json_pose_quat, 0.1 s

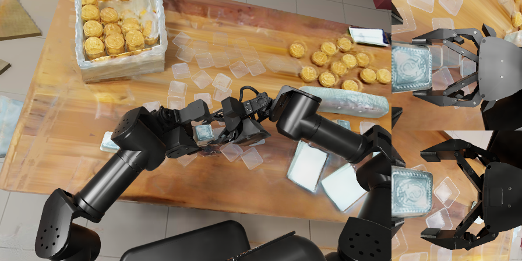R 449 -156 117, 12 70 -71, 98 -17 0, 62. L 456 -125 119, -12 -69 -71, -98 17 0, 98. Camera 204 145 990, 28 -28 -92, -39 -91 16
{"right": {"position": [0.449, -0.156, 0.117], "rotation": [0.248, -0.708, -0.593, -0.293], "gripper": 0.062}, "left": {"position": [0.456, -0.125, 0.119], "rotation": [0.292, 0.594, -0.708, 0.245], "gripper": 0.098}}

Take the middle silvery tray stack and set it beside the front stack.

{"right": {"position": [0.445, -0.182, 0.116], "rotation": [0.246, -0.711, -0.590, -0.294], "gripper": 0.022}, "left": {"position": [0.462, -0.098, 0.128], "rotation": [0.291, 0.596, -0.707, 0.245]}}
